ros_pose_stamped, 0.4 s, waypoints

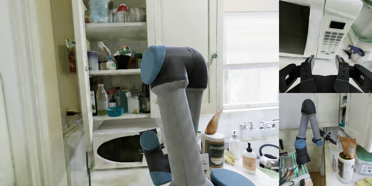R 435 -26 171, 63 -50 -59, -50 -85 18, 45. Camera -184 412 575, 86 -51 -8, -51 -86 -4
pose: {position: {x: 0.4355, y: -0.0260, z: 0.1711}, orientation: {x: 0.869, y: -0.195, z: 0.409, w: 0.196}}
gripper: {position: 0.0449}

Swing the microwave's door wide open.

pose: {position: {x: 0.4803, y: 0.0222, z: 0.1527}, orientation: {x: 0.785, y: -0.344, z: 0.472, w: 0.206}}
gripper: {position: 0.0451}
